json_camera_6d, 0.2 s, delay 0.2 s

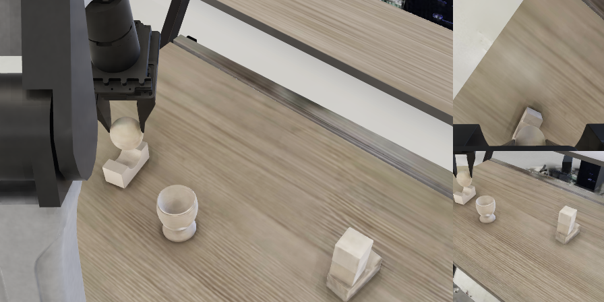R -127 -33 726, 0 45 90, 100 1 -1, 37. Camera 593, 0 -67 -74
{"arm": {"position": [-0.127, -0.033, 0.726], "rotation": [0.011, -0.895, 0.445, 1.000, 0.009, -0.008], "gripper": 0.037}}

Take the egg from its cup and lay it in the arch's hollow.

{"arm": {"position": [-0.132, -0.025, 0.730], "rotation": [-0.007, -0.874, 0.486, 1.000, -0.005, 0.006], "gripper": 0.026}}
